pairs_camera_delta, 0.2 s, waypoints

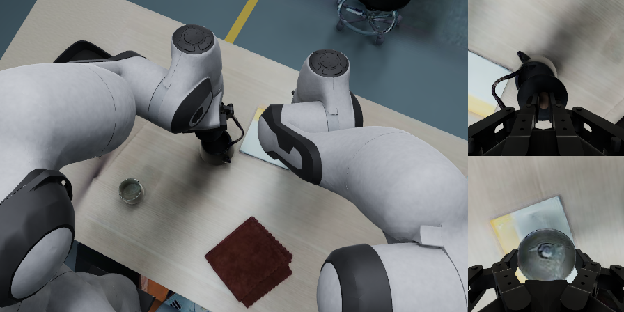R 164 -42 1005, 0 36 93, -67 69 -27, 69. L -64 -73 968, 1 36 93, -100 8 -2, 12. Camera 1024, 0 -36 -93

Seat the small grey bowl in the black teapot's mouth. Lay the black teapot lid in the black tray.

R: position x=-37 y=-11 z=-24 rotation rx=+0.1 ry=+0.6 rz=+2.5 grip=-40 | L: position x=-66 y=-13 z=+7 rotation rx=-0.1 ry=-0.6 rz=-1.3 grip=-12
